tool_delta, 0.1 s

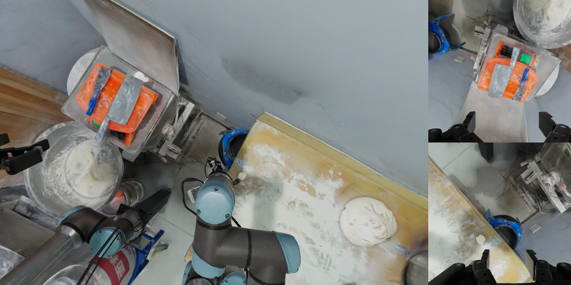R 36 683 -61, 10 99 9, -38 -5 92, 54. L -420 444 39, 8 87 48, -99 1 15, 88. Camera 1023, 1 100 8, 100 -1 0

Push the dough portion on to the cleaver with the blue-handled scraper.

R583588523503519548501 L499501498500500500500
